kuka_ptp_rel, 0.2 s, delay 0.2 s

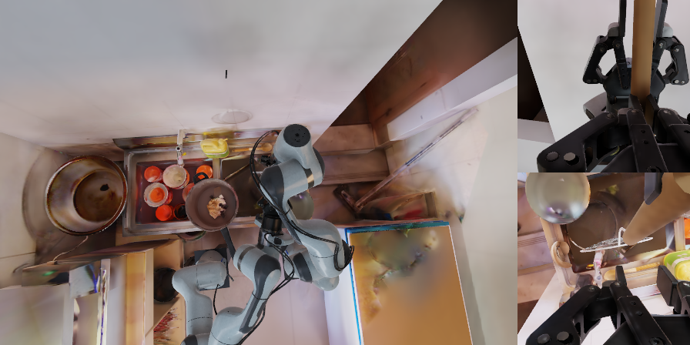R joints 5 -1 10 -63 4 61 29, 438 -125 636, -4 6 -100, 23 97 5, 36. L joints 5 -54 -38 -130 103 169 -129, 359 -115 703, 94 -24 25, 23 97 6, 10. Camera 267 -11 1568, 16 -5 -99, -11 -99 3

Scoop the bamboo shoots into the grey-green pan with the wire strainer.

R: PTP_REL {A1 0.16, A2 -1.41, A3 0.09, A4 -2.06, A5 0.13, A6 0.28, A7 0.08}
R: GRIP(37.0)
L: GRIP(0.0)
